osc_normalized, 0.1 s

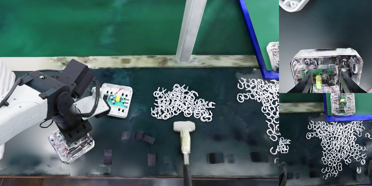R 275 -356 308, 47 -1 -88, -1 -100 1, 98. L 222 195 57, 2 0 -100, -81 -59 -1, 33. Camera 21 13 712, 43 2 -90, 1 -100 -2

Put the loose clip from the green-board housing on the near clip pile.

[0.000, 0.000, 0.000, 0.000, 0.000, 0.000, -1.00, 0.002, -0.001, -0.001, -0.007, 0.000, 0.000, 0.31]
